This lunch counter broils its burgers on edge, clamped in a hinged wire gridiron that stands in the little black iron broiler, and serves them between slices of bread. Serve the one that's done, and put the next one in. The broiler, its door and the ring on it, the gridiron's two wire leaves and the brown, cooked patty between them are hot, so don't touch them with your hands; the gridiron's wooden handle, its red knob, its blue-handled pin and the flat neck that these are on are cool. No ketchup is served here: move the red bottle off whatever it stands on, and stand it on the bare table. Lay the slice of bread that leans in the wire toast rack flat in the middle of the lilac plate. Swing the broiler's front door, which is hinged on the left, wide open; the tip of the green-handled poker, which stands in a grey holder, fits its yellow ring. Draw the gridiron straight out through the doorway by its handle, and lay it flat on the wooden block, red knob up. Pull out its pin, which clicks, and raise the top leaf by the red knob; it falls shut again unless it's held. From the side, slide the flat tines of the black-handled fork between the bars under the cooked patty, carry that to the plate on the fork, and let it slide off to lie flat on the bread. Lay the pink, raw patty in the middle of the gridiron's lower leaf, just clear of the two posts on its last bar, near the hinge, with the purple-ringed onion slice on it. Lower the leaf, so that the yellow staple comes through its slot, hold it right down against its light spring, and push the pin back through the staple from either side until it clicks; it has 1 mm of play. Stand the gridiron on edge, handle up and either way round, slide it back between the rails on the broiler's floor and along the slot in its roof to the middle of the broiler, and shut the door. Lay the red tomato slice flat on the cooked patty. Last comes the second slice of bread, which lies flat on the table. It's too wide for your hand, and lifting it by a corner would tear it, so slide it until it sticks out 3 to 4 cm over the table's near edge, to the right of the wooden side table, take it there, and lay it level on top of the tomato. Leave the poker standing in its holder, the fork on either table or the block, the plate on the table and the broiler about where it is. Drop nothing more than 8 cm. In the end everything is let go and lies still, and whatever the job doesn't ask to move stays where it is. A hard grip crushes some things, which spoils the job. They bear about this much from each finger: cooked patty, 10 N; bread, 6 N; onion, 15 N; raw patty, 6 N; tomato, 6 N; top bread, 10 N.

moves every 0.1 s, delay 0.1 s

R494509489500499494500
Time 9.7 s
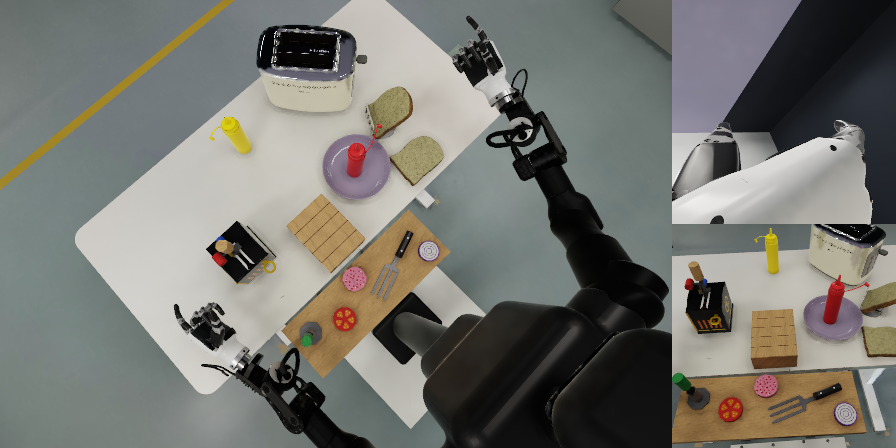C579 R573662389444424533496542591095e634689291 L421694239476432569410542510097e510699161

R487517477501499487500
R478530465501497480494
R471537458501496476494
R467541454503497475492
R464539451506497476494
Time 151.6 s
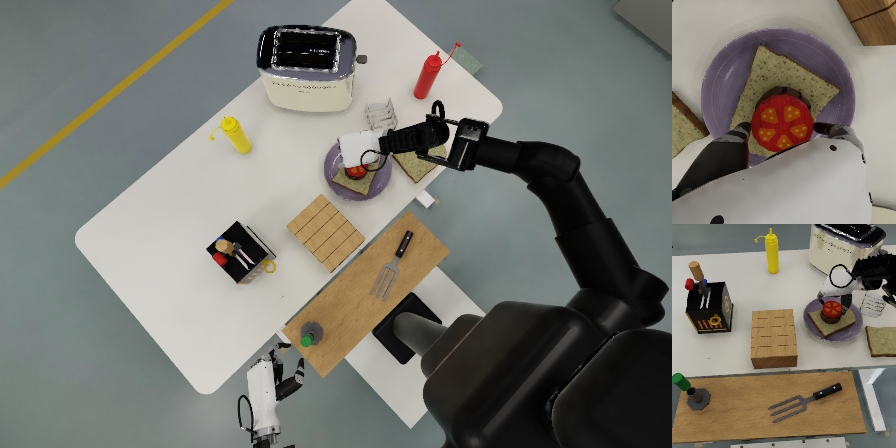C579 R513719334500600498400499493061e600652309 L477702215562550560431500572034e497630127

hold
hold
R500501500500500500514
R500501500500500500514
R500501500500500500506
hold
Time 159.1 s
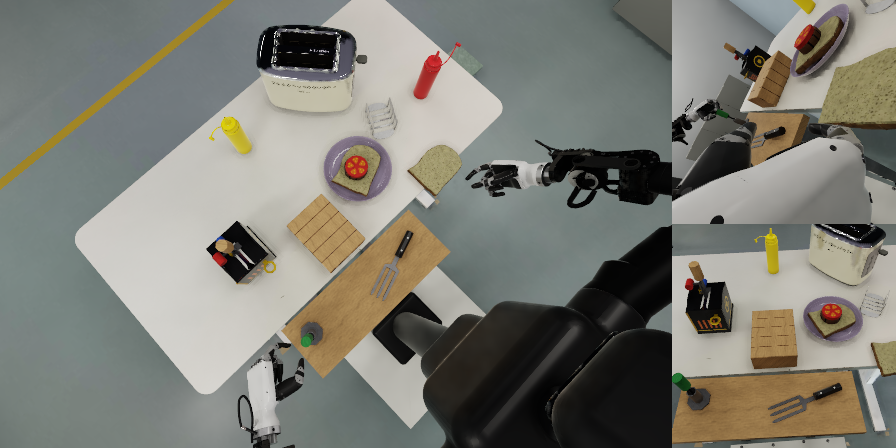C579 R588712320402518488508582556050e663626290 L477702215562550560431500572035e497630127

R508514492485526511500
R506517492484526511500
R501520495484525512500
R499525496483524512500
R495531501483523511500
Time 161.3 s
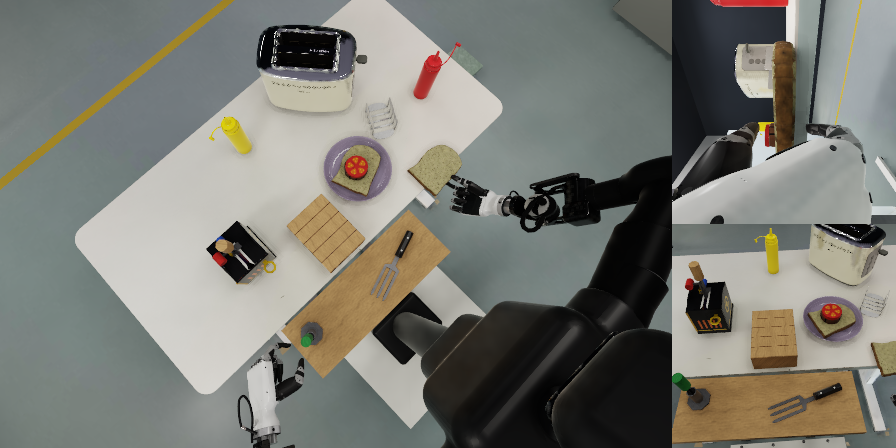C579 R581735328423500564500600500046e652649302 L477702215562550560431500572035e497630127

R493500506
R494500505
R494500505
R495499505
R497499502
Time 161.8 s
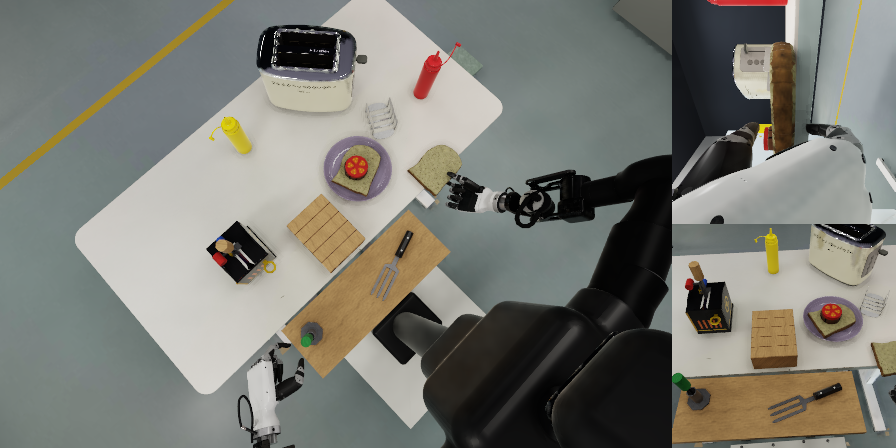C579 R579735331423500564500600500046e651650302 L477702215562550560431500572035e497630127

hold
hold
hold
R499500500500499500467
R499500500500499500467
R500500500500500500491
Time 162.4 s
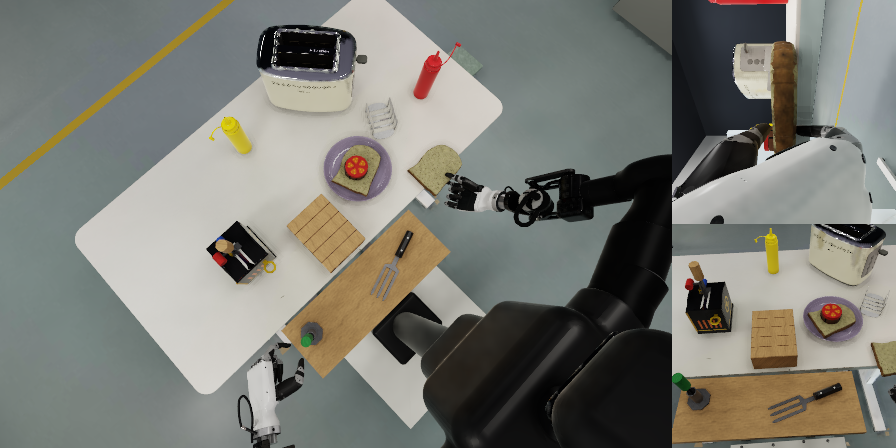C579 R578735331423500564500600500024e651650303 L477702215562550560431500572035e497630127

hold
hold
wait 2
R500489500
R500478500
R500471502
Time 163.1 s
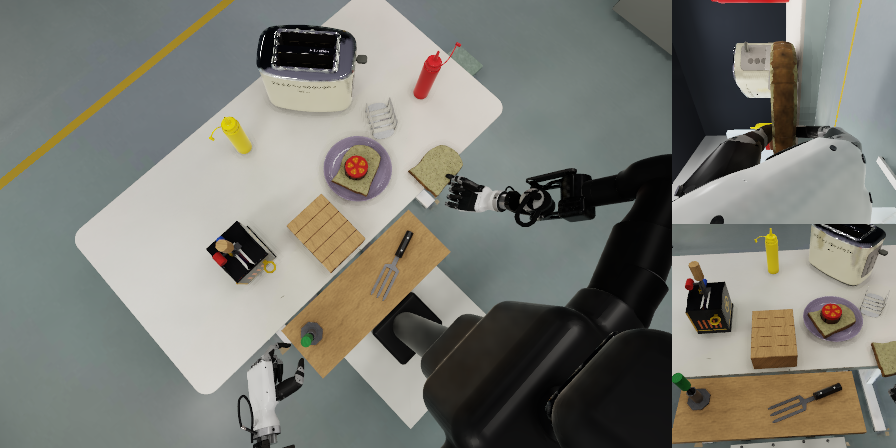C579 R578734330423501563500600499011e651649302 L477702215562550560431500572035e497630127

R500471502
R500482502
R500493502
hold
hold
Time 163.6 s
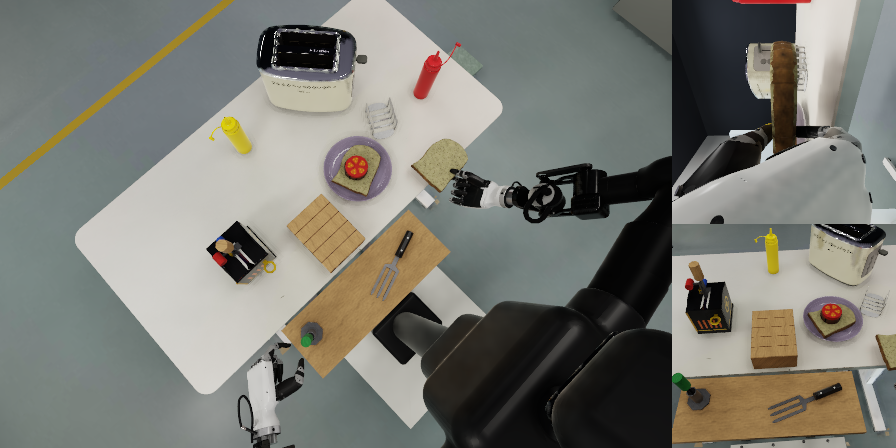C579 R578724331423500564500600500011e655642300 L477702215562550560431500572035e497630127

R489493499500499499500
R477487498
R460479499500498501500
R449477499499496501500
R440476500500494502500
R436478500501493502500
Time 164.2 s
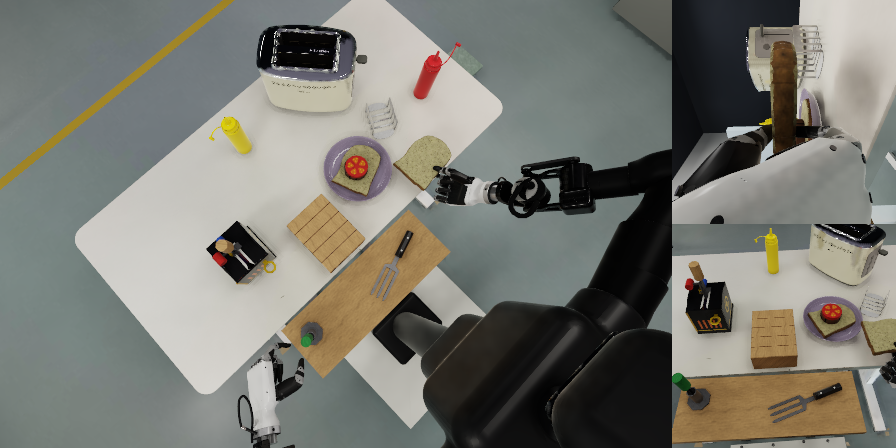C579 R562717330421503561502600498011e649643303 L477702215562550560431500572035e497630127

R434481500501494502500
R433482499502494502500
R437485497502495501500
R441486497501497500500
R456492498499498497500
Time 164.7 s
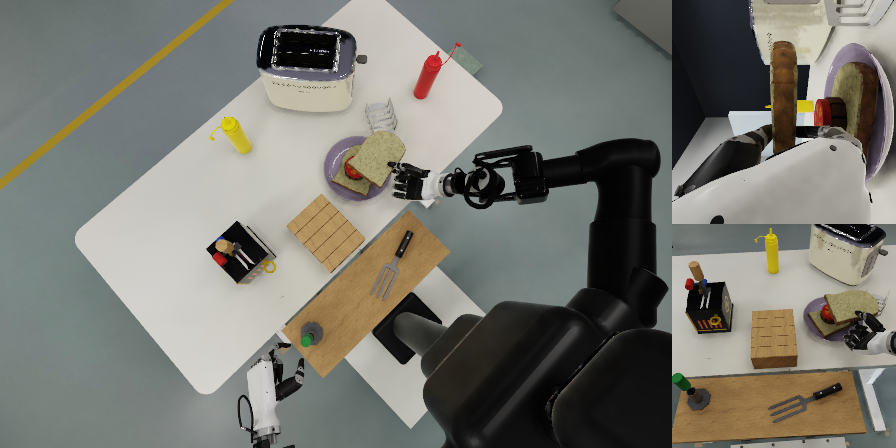C579 R530709330415501553501600499011e630648310 L477702215562550560431500572035e497630127

R469496499496499495500
R485504500491500488500
R493508500488499484500e467468500
R496506502489500485500e462454497
R496501506493500487500
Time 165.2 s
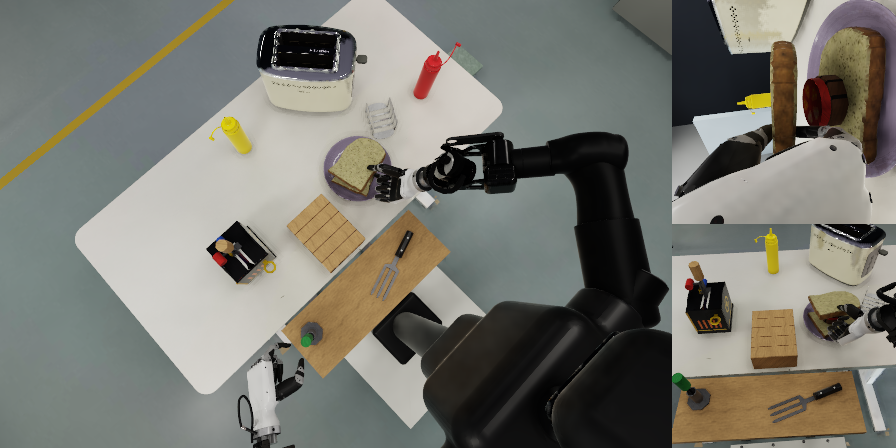C579 R521712328418527550521596483011e614644312 L477702215562550560431500572035e497630127

R496502504497499493500
R497505503500499497500
R499506501e490494497
R500503501e492493497
R499499501
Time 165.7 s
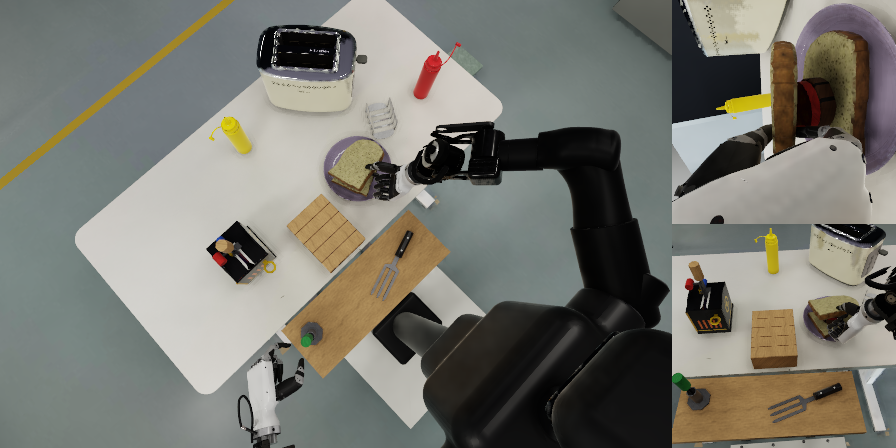C579 R520714329421538548530593477011e604634309 L477702215562550560431500572035e497630127

hold
R499500500500500500508
R499500501500500500508
hold
hold
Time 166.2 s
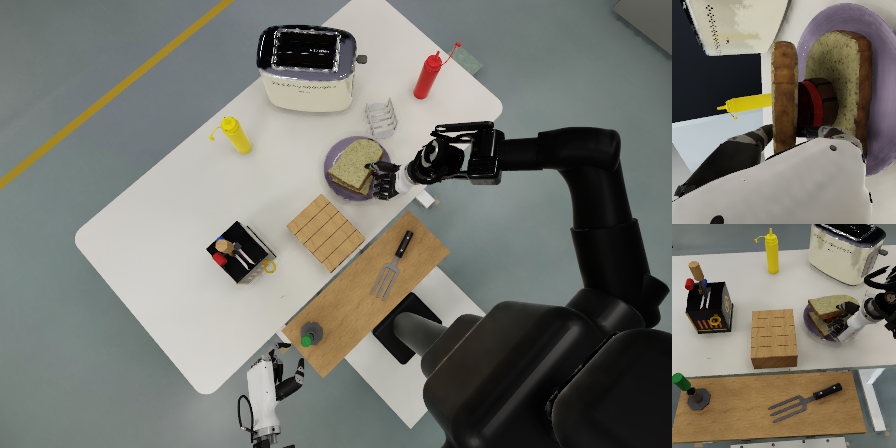C579 R520714329420537548530593478012e603633309 L477702215562550560431500572035e497630127

hold
R501504500499500499512
R501508499499500498512
R502511498498500497517
R503511498498500497514e487494495
R503511499498500497518e485492494
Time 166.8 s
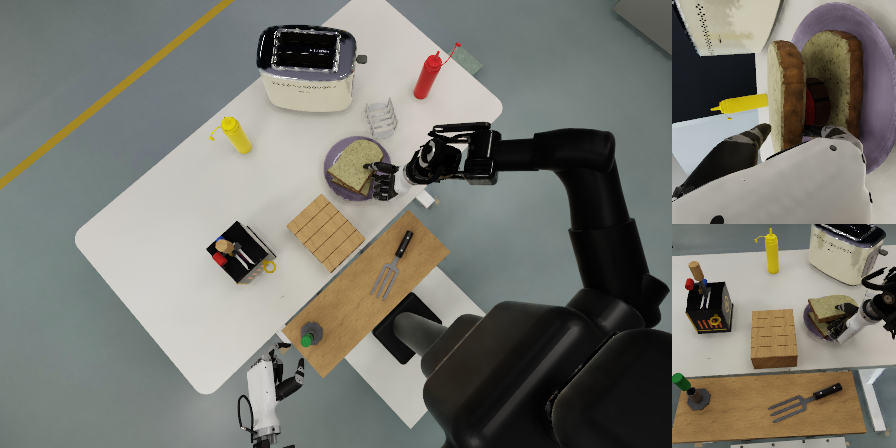C579 R520716329421540547532592476025e602634309 L477702215562550560431500572035e497630127

R501508500499500497514
R506504495499500499508
R514502489
R518500488e506484498
R517499488e504482496
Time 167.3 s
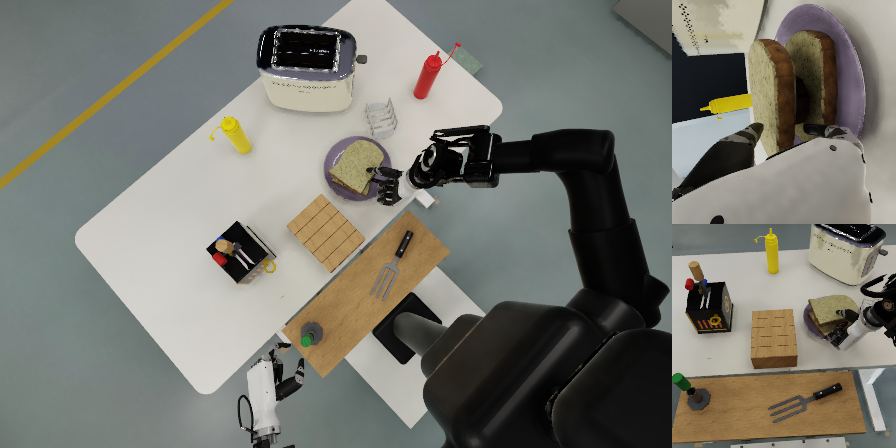C579 R524720326423544546535590474040e600630308 L477702215562550560431500572035e497630127

R521490485
R525483482
R524481483
R521482485e517478494
R512490491e507485495
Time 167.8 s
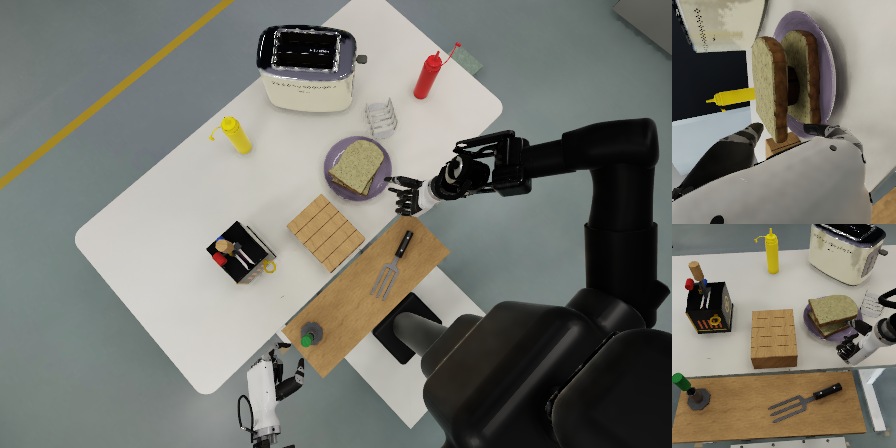C579 R535714318423544546536590474040e608621307 L477702215562550560431500572035e497630127

R503496498
hold
hold
hold
hold
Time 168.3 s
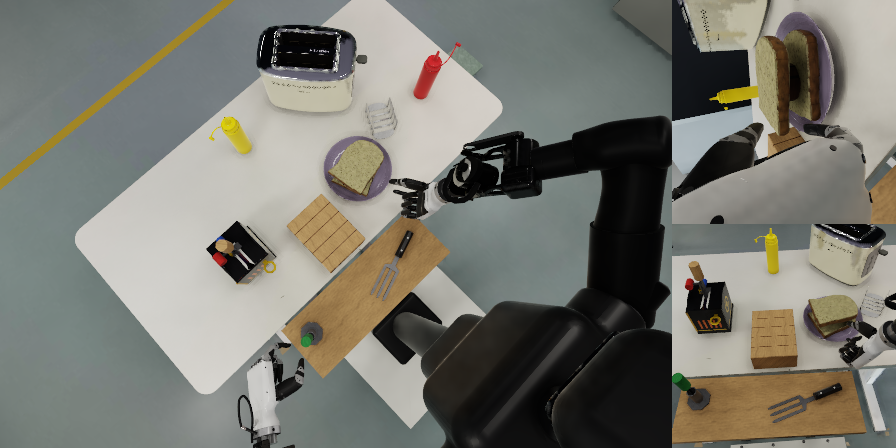C579 R537712316423544546535590474040e609618305 L477702215562550560431500572035e497630127

hold
hold
hold
hold
hold
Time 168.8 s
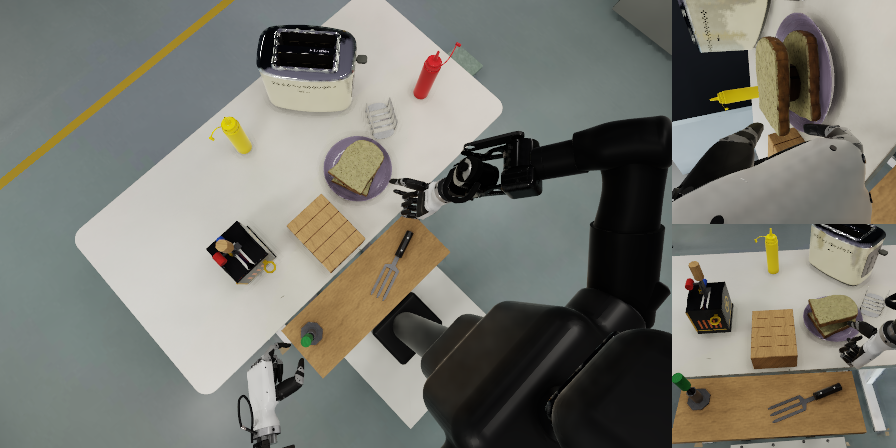C579 R537712316423544546535590474040e609618305 L477702215562550560431500572036e497630127

hold
hold
hold
hold
hold
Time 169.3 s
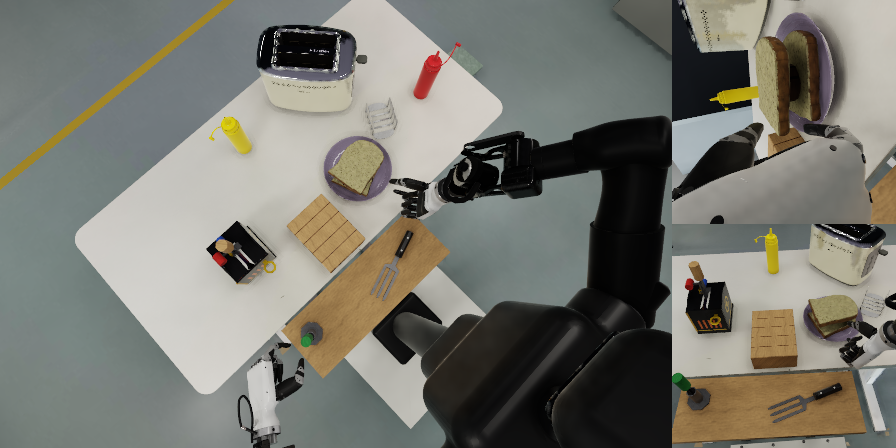C579 R537712316423544546535590474040e609618305 L477702215562550560431500572036e497630127

done
